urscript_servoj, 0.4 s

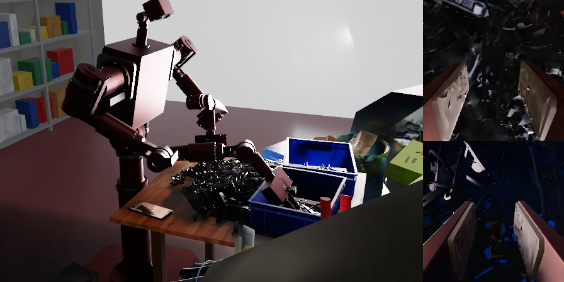R joints 162 -98 -105 -35 3 55 21, 686 -157 65, 64 8 -76, -3 -99 -13, 27. L joints 36 88 -13 -108 -35 94 23, 292 65 74, 16 -29 -94, -90 34 -26, 35. Camera 923 -1679 872, -32 88 -34, 94 34 0
servoj([2.8244, -1.7096, -1.8261, -0.6042, 0.0451, 0.9590, 0.3662]) # right
rq_move(163) # right
servoj([0.6350, 1.5307, -0.2334, -1.8870, -0.6135, 1.6347, 0.4059]) # left
rq_move(134) # left

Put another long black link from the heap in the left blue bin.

servoj([2.7947, -1.7027, -1.8218, -0.7271, 0.0396, 1.0508, 0.3632]) # right
rq_move(166) # right
servoj([0.6520, 1.5505, -0.1735, -1.7971, -0.5632, 1.5677, 0.4212]) # left
rq_move(136) # left
